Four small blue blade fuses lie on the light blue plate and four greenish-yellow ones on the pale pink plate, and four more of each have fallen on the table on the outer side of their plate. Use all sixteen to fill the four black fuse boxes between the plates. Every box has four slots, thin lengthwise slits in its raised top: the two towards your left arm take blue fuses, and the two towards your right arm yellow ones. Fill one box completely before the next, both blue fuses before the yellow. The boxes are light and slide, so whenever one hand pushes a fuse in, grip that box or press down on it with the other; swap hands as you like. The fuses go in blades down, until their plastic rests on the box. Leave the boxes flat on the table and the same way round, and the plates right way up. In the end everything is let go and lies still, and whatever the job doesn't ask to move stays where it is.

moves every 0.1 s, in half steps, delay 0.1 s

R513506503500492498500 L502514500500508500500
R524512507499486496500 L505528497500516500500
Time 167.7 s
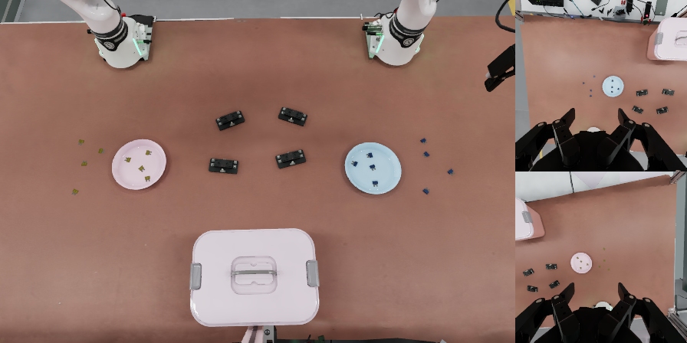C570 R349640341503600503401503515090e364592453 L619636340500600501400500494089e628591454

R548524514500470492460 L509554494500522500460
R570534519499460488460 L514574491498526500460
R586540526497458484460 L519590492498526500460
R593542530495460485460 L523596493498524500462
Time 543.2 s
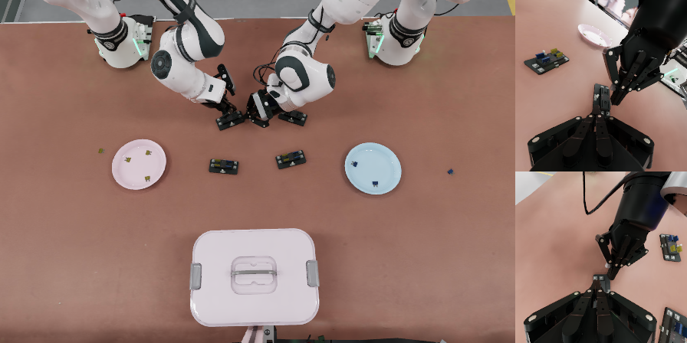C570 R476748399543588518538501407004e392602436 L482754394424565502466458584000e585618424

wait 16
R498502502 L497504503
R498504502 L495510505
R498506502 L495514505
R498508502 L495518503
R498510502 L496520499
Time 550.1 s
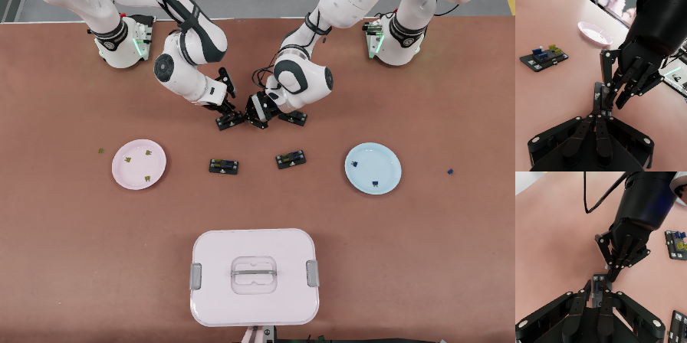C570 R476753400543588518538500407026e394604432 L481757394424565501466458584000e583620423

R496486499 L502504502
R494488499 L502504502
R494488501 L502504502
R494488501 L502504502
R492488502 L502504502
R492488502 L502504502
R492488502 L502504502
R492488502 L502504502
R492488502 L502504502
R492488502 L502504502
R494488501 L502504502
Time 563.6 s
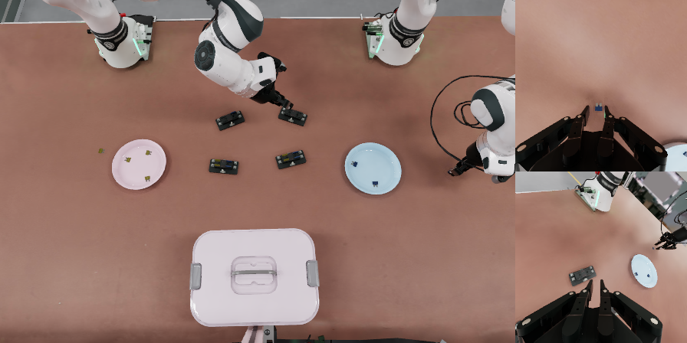C570 R523726389561579512562463431019e400610428 L660757343501600499420500440035e633606419

L501526494
L501524494
L500524492
L500522492
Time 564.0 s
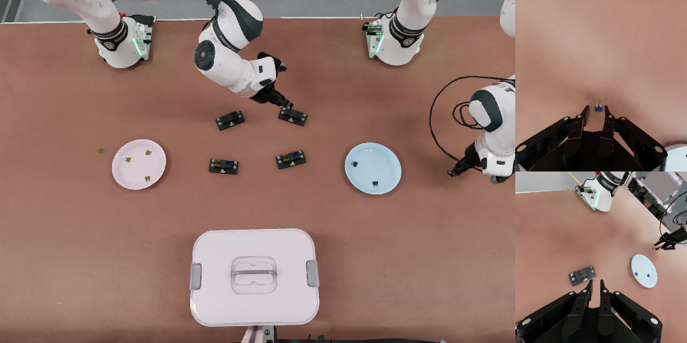C570 R523726389561579512562463431019e400610428 L660758343501600499420500441035e633606418

L500522492
L502518491
L502516491
L502514489
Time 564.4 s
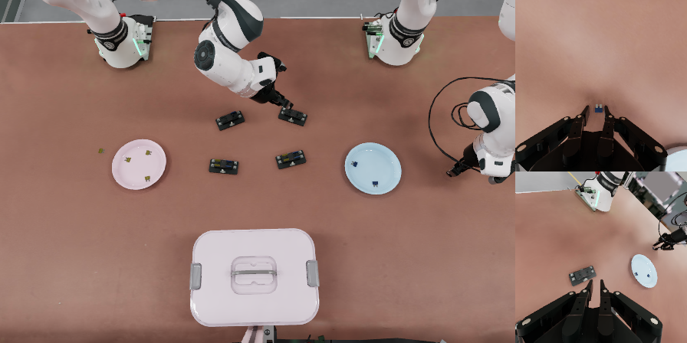C570 R523726389561579512562463431019e400610428 L660759343501600499419501441035e633607417

L500514490
L500514490
L500514490
L500512490
L502512489
L502510489
L502510489
L500508490
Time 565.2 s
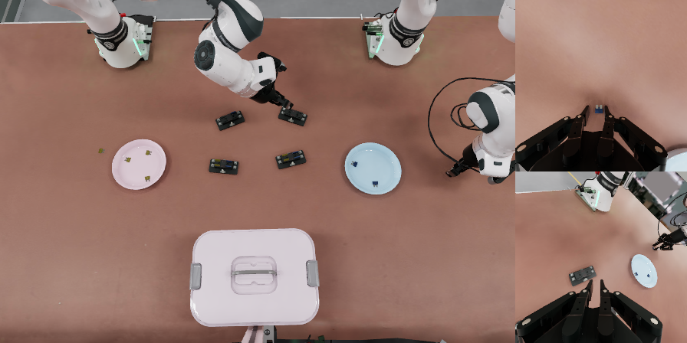C570 R523726389561579512562463431019e400610428 L660760343501600499419501441035e633607417

L499508488
L499506488
L499506488
L500506490
L500506490
L500506490
L500506490
L500506490
L500506490
L500506492
L499506496
L500502498
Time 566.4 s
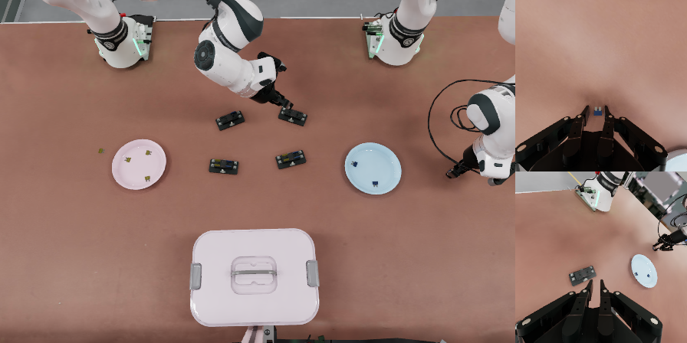C570 R523726389561579512562463431019e400610428 L660761342500600499419500441035e633608416

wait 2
L499490506
L498480511
L500474502
L501468494
L499468496
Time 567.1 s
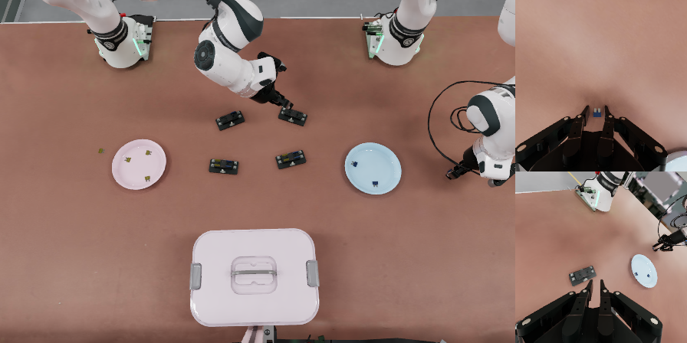C570 R523726389561579512562463431019e400610428 L660761341500600498419499441035e633608415

L498470502
L498476509
L499480513
L499484515
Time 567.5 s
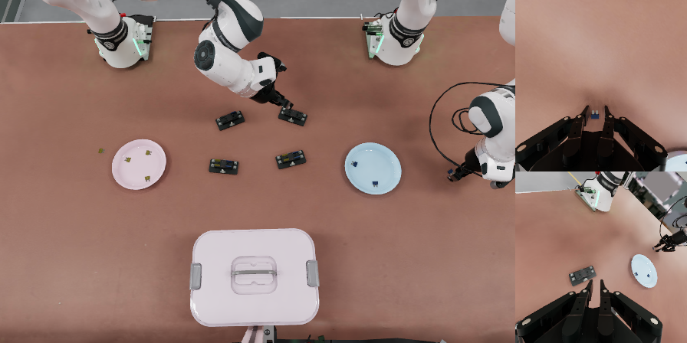C570 R523726389561579512562463431019e400610428 L661760339500600498419499441035e633609415

L499486515
L499488515
L499490515
L499492515
L499494515
L499498515
L499500515
L499500515
L499502515
L499502513
L499500513
L498500511
L498500511
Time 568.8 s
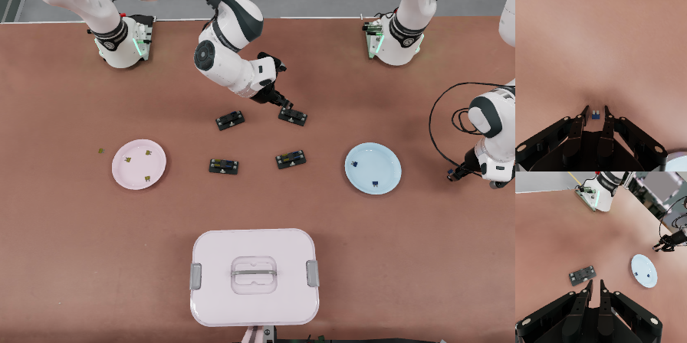C570 R523726389561579512562463431019e400610428 L661761340500600499419499441035e633609415

L498500509
L498502509
L498502509
L498502509
L497500507
L497500507
L497498507
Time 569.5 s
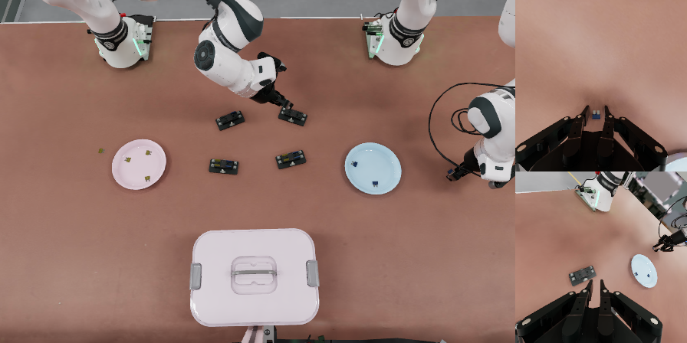C570 R523726389561579512562463431019e400610428 L661761340500600499419500441035e633609415

L497498507
L497498507
L497498507
L497498507
L497498507
L497498507
L497498507
L497498507
L497498507
L497498507
L499492504
L501486504
L498478509
L497468513
L496468511
L497470507
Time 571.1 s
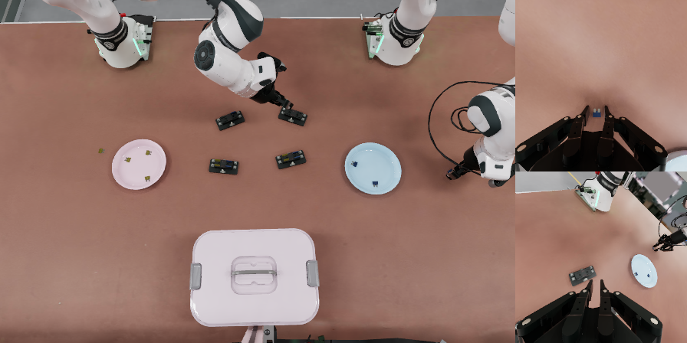C570 R523726389561579512562463431019e400610428 L660760342500600499419499441035e633608416

L499476504
L500484502
L502490502
L502492502
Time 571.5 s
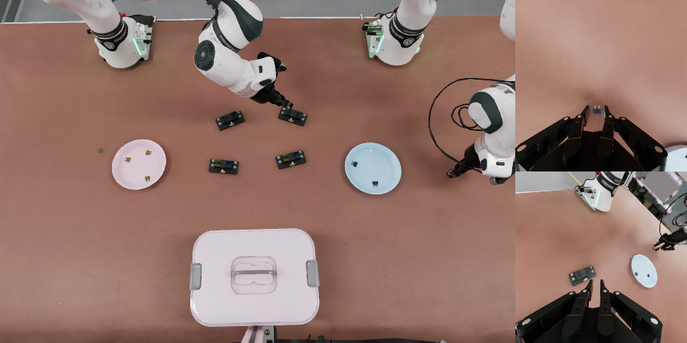C570 R523726389561579512562463431019e400610428 L660759342499600498419499441035e634607417

L502494500
L504496499
L503498497
L503500497
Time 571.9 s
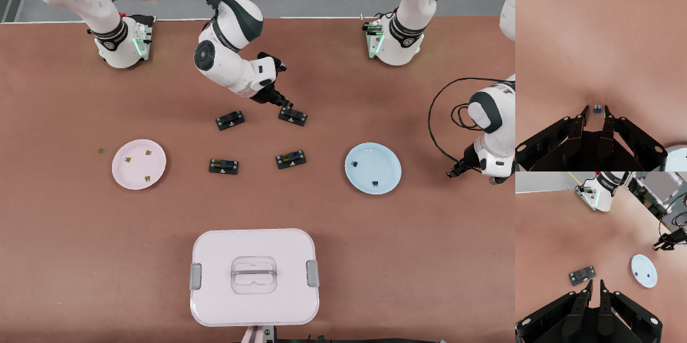C570 R523726389561579512562463431019e400610428 L660759343499600499419499441035e634607417

L503502495
L503504495
L505504493
L505504493
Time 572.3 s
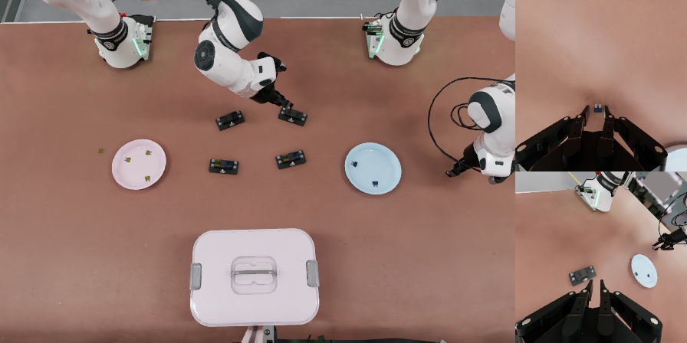C570 R523726389561579512562463431019e400610428 L660759343499600499419499441035e634607417

L504504491
L504506491
L504506491
L504508489
L506508488
L506508488
L506508488
L505508487
L505508487
L505508487
L507506486
L507506486
L505504487
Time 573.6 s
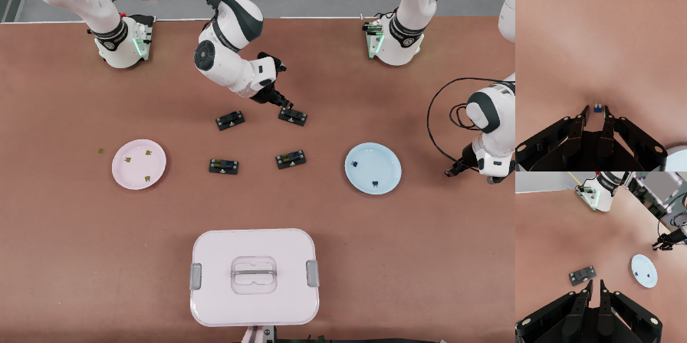C570 R523726389561579512562463431019e400610428 L659761344499600499419499441035e633607417

L505504487
L505502487
L505502487
L505502487
L505502487
L505502487
L506502488
L504504489
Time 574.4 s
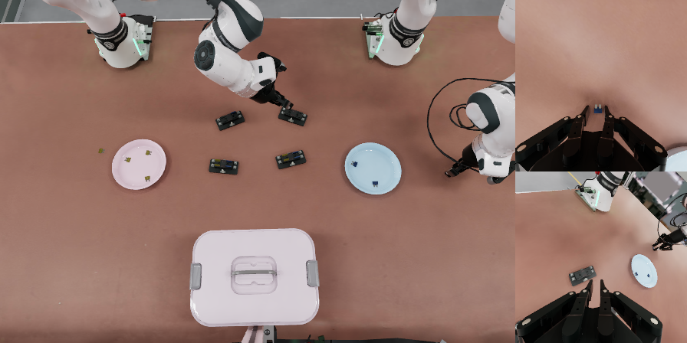C570 R523726389561579512562463431019e400610428 L660761343500600499419499441035e633608416

L505504493
L503502495
L503500495
L502500498
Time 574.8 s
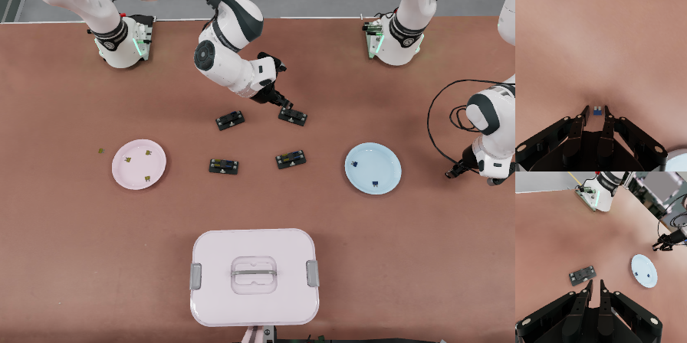C570 R523726389561579512562463431019e400610428 L660761342500600499419499441035e633608416

hold
L502498498500500500465
L502498498500500500465
L502498498500500500466
L502500500502500500481
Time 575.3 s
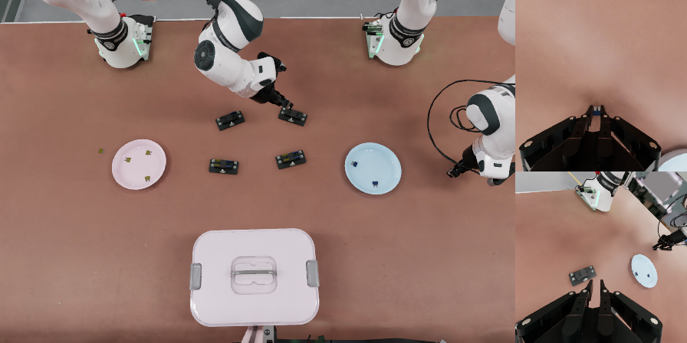C570 R523726389561579512562463431019e400610428 L660761342500600499419499441016e633608416

L502500500502500500484
L502500500502500500484
L499486504502500500484
L497472507
L482450512507500505490
L467428518512500510490
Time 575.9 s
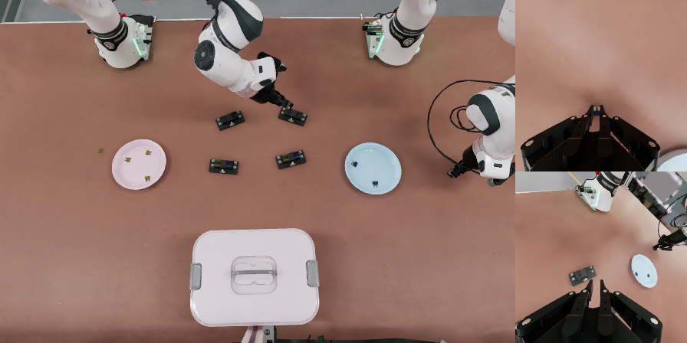C570 R523726389561579512562463431019e400610428 L659760342499600499419499441016e633607417

L436408527518498515490
L411398534520496516490
L400408539520496516490
L399424541520496514490
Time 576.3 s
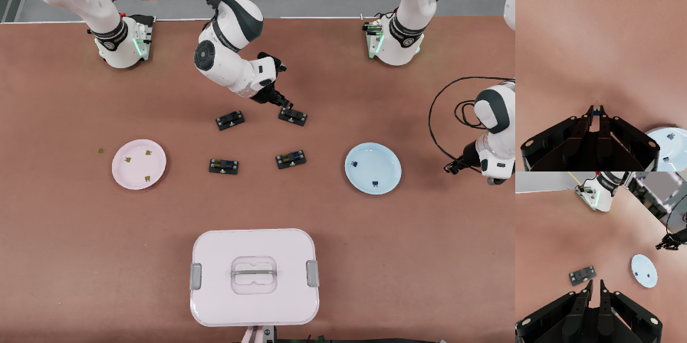C570 R523726389561579512562463431019e400610428 L651751344492599507419498441016e633604421

L402440540519494512490
L429460532514494509490
L429466530514494509490
L423468532515494511490
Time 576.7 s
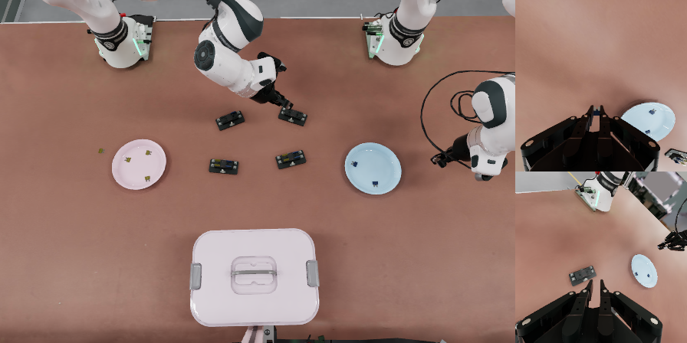C570 R523726389561579512562463431019e400610428 L637744349485598516419497441016e631601427

L411464534517492513490
L428466526512492510490
L424466527512494510490
L421466530514494509490
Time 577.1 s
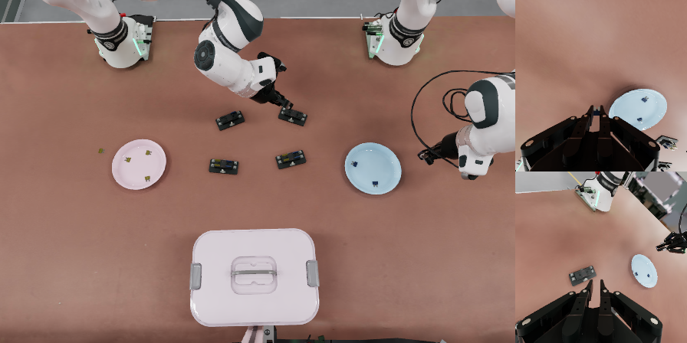C570 R523726389561579512562463431019e400610428 L627742351480596521420497440016e629600427

L410466537517492511490
L428468528514494507490
L427470529514494509490
L423470532514494509490
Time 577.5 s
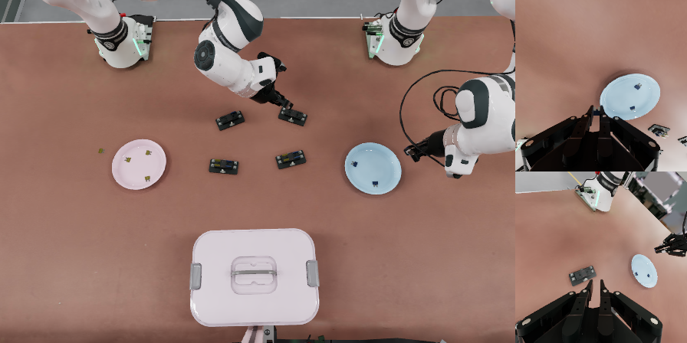C570 R523726389561579512562463431019e400610428 L614740355475593528421497439016e627600428

L411470534517492511490
L430474528514492507490
L427476529514494507490
L423478530516494509490
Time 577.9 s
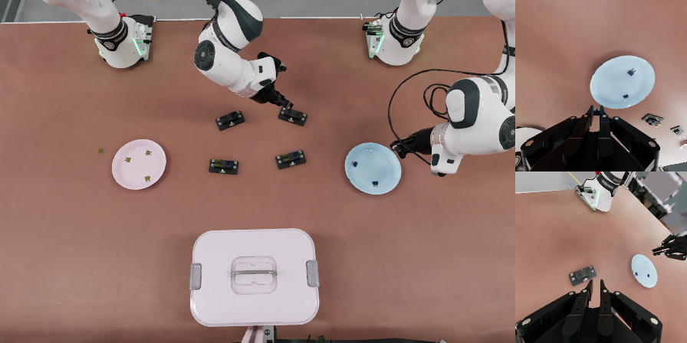C570 R523726389561579512562463431019e400610428 L603738359470589533422496438016e626600428

L411478534519494510490
L432482526516494507490
L430486524516494507490
L424490525518494508490
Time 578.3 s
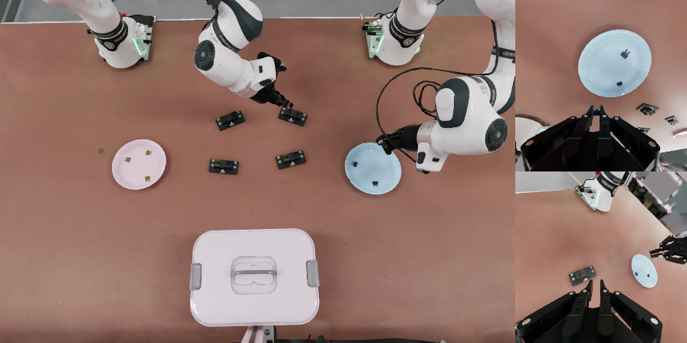C570 R523726389561579512562463431019e400610428 L592735362464585538422496437016e624600428

L412490530521494510490
L431494524516496507490
L428496524518496506490
L424494525518496506490
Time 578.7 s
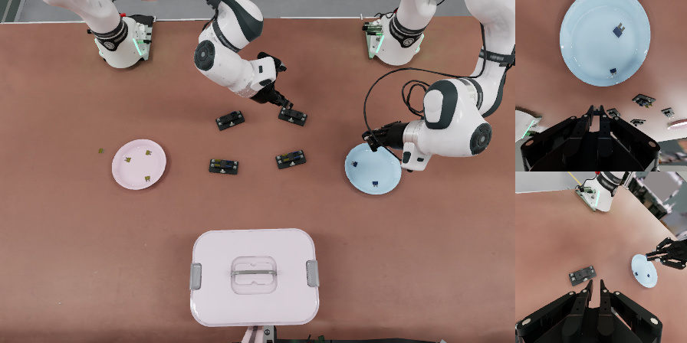C570 R523726389561579512562463431019e400610428 L582735366460581542423495436016e623601426

L412492528520494508490
L431494522518496506490
L428494524518496506490
L424494525520496506490
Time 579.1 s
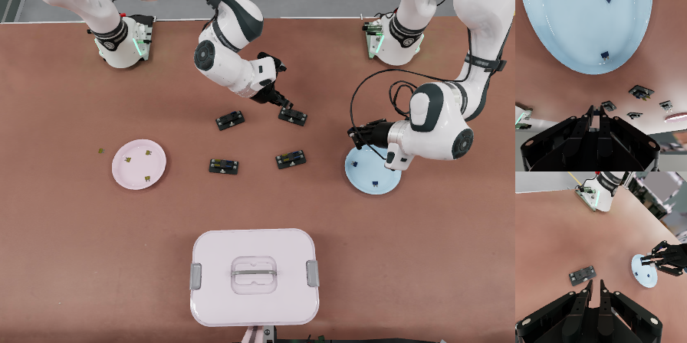C570 R523726389561579512562463431019e400610428 L569734370455575548424495435016e620603424

L414494529522494507490
L431494524517496504490
L430496524518496506490
L424496525520496506490
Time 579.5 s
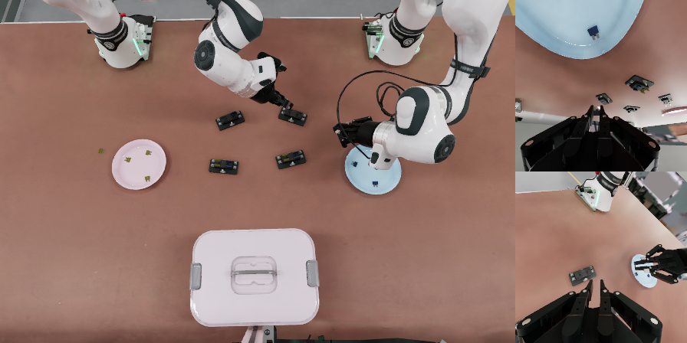C570 R523726389561579512562463431019e400610428 L559734373451570552425496434016e618605421

L414494529522496507490
L431496524517498504490
L428498526518498506490
L424498527520498508490
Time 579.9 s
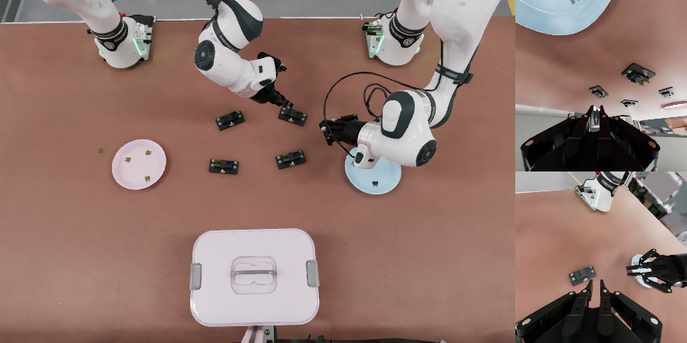C570 R523726389561579512562463431019e400610428 L547734377447564556425497434016e615608418

L415496531522496507490
L415500531525496509490
L421500530525498509490
L434500527522498507490
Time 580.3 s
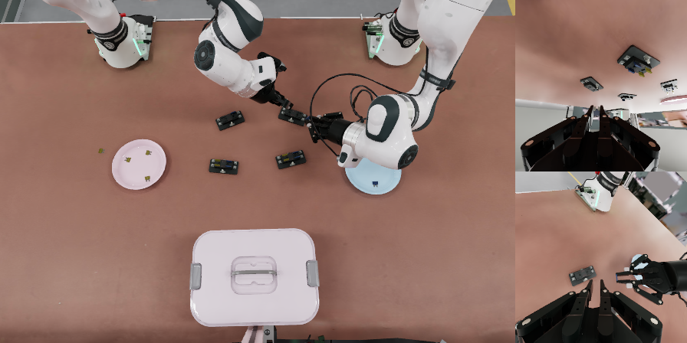C570 R523726389561579512562463431019e400610428 L536734381443556560426497433016e613611415

L453500519517498504490
L462498515517498504490
L469494515517498504490
L471494515517498504490
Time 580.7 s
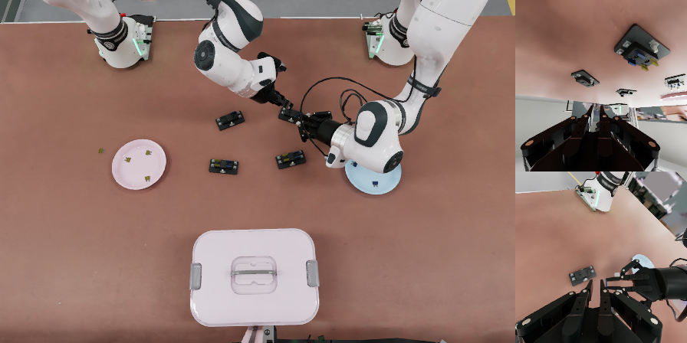C570 R523726389561579512562463431019e400610428 L528735384440548564426499432016e611615411

L474494514517498504490
L476496513515500503490
L482494510513500501490
L484494510513500503490
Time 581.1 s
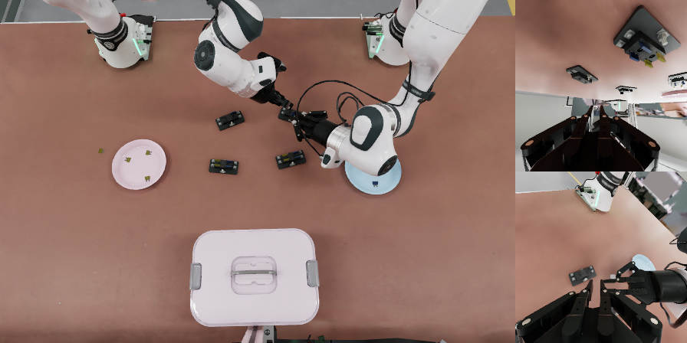C570 R523726389561579512562463431019e400610428 L525735385439544566426500432016e610618409

L482494512515498503490
L486494511513498503490
L490494510511498502490
L495492507508500500490
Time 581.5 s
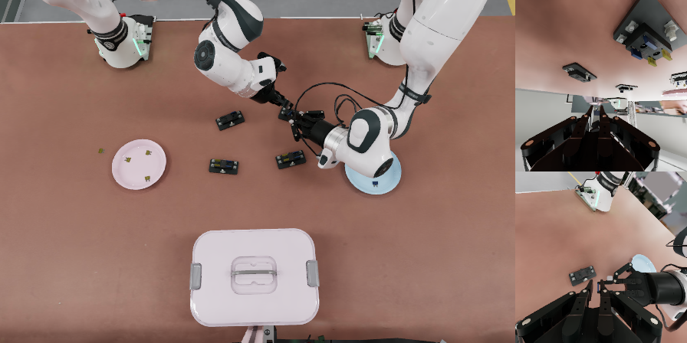C570 R523726389561579512562463431019e400610428 L523736386438540567427501432016e609619408

L497490505508500500490
L499490504506500501490
L499490504506500499490
L499492504506500499490
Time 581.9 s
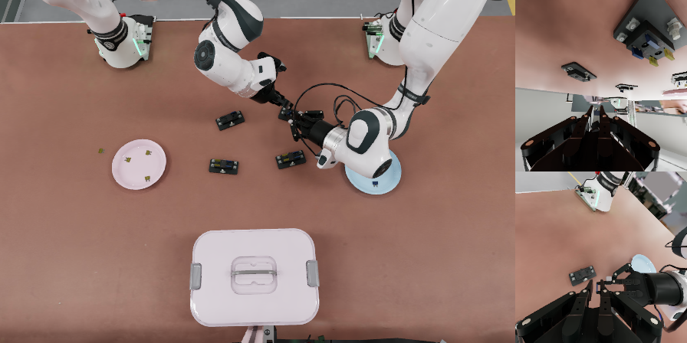C570 R523726389561579512562463431019e400610428 L523735386438540568427501432016e609620407

L499492504506500499490
L499492504506500499490
L499492504506500499490
L499492504506500499490
L499492504506500499490
L500494502
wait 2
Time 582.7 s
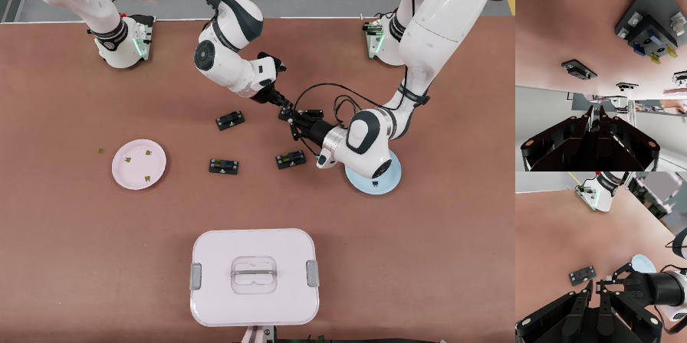C570 R523726389561579512562463431019e400610428 L523734387438538568427502432016e609620407

hold
hold
hold
hold
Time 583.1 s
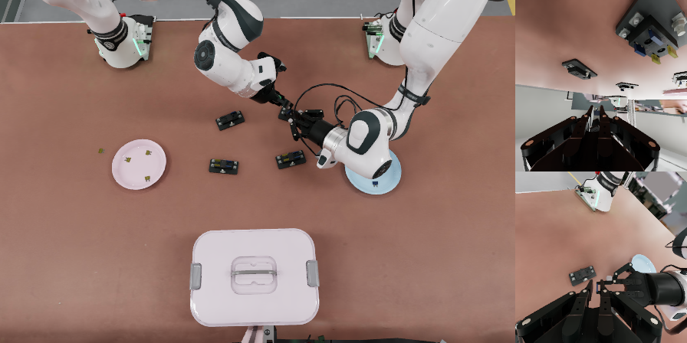C570 R523726389561579512562463431019e400610428 L523734387438538568427503432016e609620407

R502508498
R503516495
R503520493
R505526493
R507526494
R509530494
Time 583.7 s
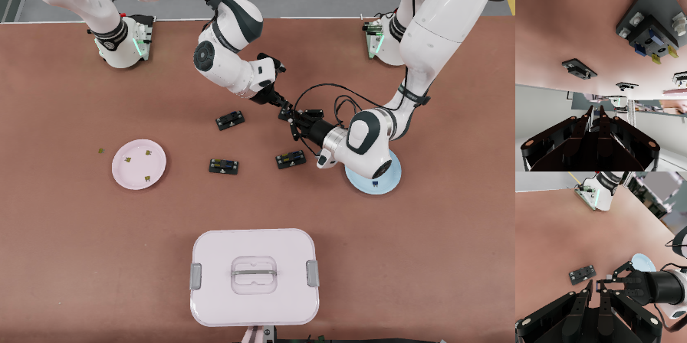C570 R522727388560579512562463431019e400610428 L523734387438538568427503432016e609620407

R513534493
R515532493
R515528493
R516526490
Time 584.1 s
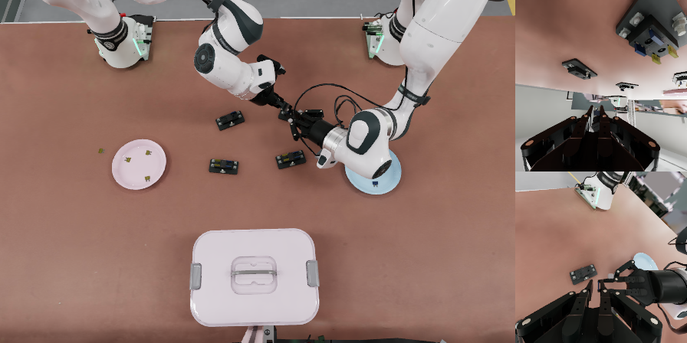C570 R522729388560579513562464430019e401611428 L523734387438538568427503432016e609620407

R514522491
R514520491
R512518491
R513518493
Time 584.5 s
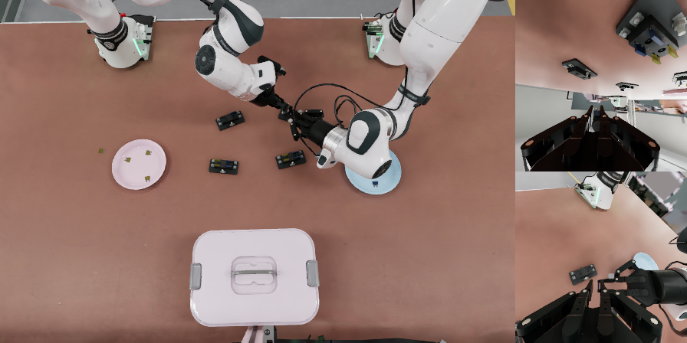C570 R522729388560579513562464430019e401612427 L523734387438538568427503432016e609620407

R513518493
R513518493
R513518493
R512518491
R511518493
R509514494
R507510496
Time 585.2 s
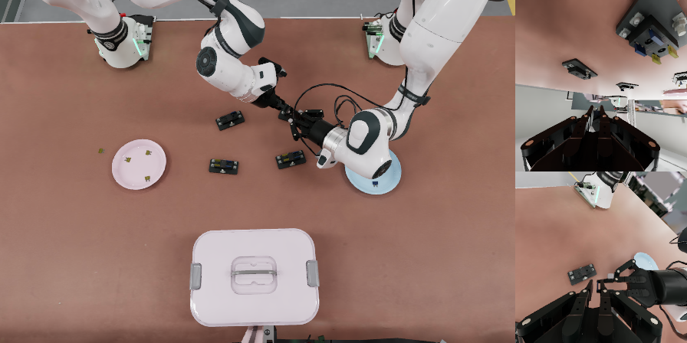C570 R523731387560579512562463431019e402612426 L523734387438538568427503432016e609620407

R505504497
R504502499
R504502499
R502504500
R502504500
R502504500
R502504500
R502504500
R502504500
hold
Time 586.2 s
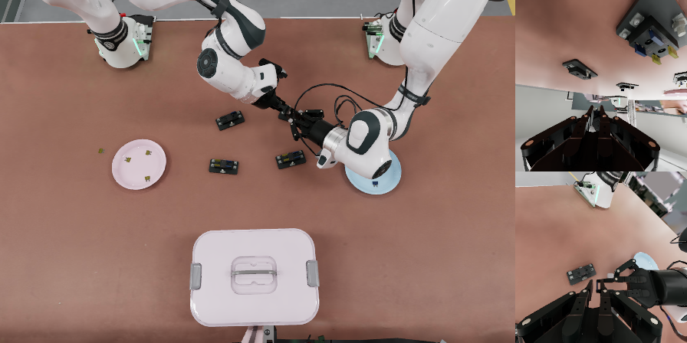C570 R523731387561579512562463431019e402613425 L523734387438538569427503432016e609620407

hold
hold
hold
R500498498502500500482
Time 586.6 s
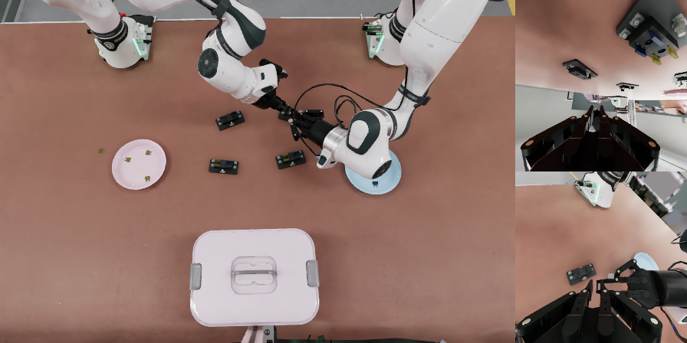C570 R524732387561579512562463431019e402614425 L523734387438538569427503432016e609620407

R500498498502500500482
R500498498502500500483
hold
hold
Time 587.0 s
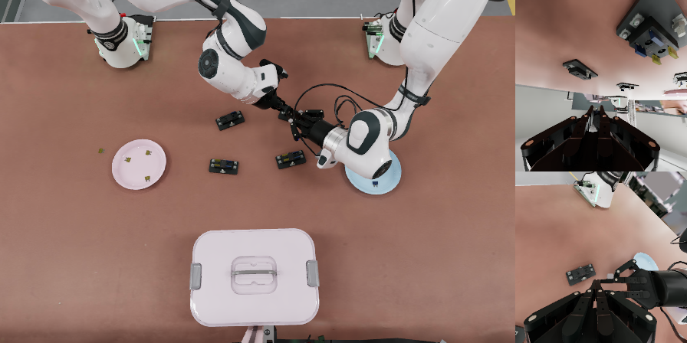C570 R524732387561579512562463431004e403614425 L523734387438538569427503432016e609620407

hold
hold
hold
hold
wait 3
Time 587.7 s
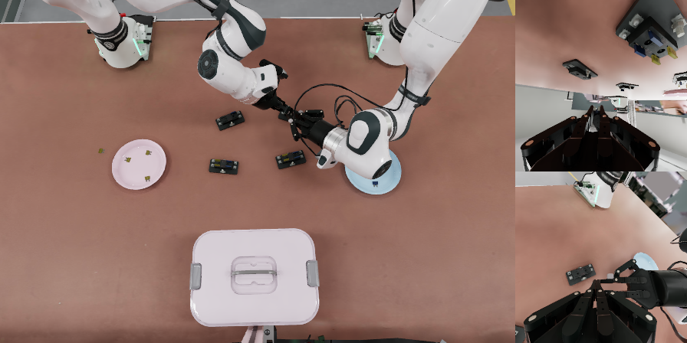C570 R524731387561578512562463431004e402614425 L523734387438538569427503432016e609620407

hold
hold
hold
L500502502500500500514
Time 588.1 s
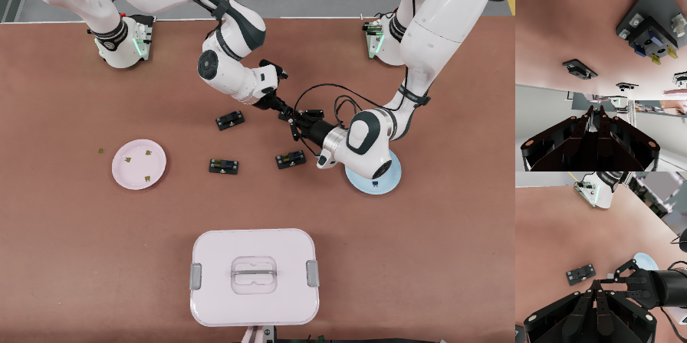C570 R524731387561578513562463431004e402614425 L523734387438538569427503432016e609620407

L500502502500500500513
L500502502500500500513
L500502500500500500506
hold
